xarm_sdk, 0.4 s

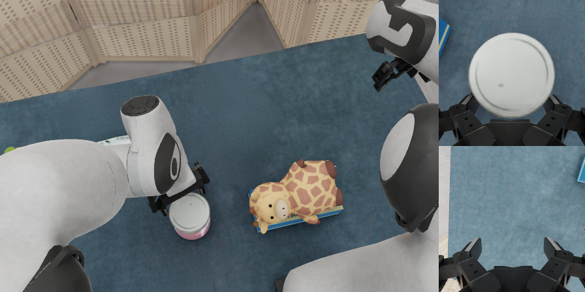R 403 -546 207, 0 0 -100, -18 98 0, 85. L 282 -5 74, -33 -9 -94, -27 96 0, 85. Camera 15 -20 1012, 38 -10 -92, -26 -97 0
right.set_servo_cartesian([403.1, -545.8, 207.1, 179.7, 0.1, -169.9])
right.set_gripper_position(849)
left.set_servo_cartesian([282.2, -4.9, 74.2, -179.9, -19.8, -164.6])
left.set_gripper_position(849)

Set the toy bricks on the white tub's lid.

right.set_servo_cartesian([403.1, -545.5, 207.2, 179.7, 0.0, -169.9])
left.set_servo_cartesian([302.2, 2.7, 124.1, -180.0, -19.9, -164.7])
left.set_gripper_position(850)
